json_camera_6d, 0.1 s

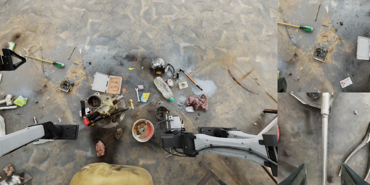R 187 228 708, -4 11 99, 99 -11 5, 41. L -479 -120 448, 0 -25 97, 100 2 0, 98. Camera 850, 1 -24 -97
{"right": {"position": [0.187, 0.228, 0.708], "rotation": [-0.117, -0.988, 0.101, 0.992, -0.112, 0.053], "gripper": 0.041}, "left": {"position": [-0.479, -0.120, 0.448], "rotation": [0.022, -0.967, -0.253, 1.000, 0.022, 0.003], "gripper": 0.098}}

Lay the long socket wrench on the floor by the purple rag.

{"right": {"position": [0.194, 0.225, 0.711], "rotation": [-0.121, -0.990, 0.078, 0.993, -0.119, 0.024], "gripper": 0.040}, "left": {"position": [-0.479, -0.120, 0.448], "rotation": [0.022, -0.967, -0.253, 1.000, 0.022, 0.003], "gripper": 0.098}}
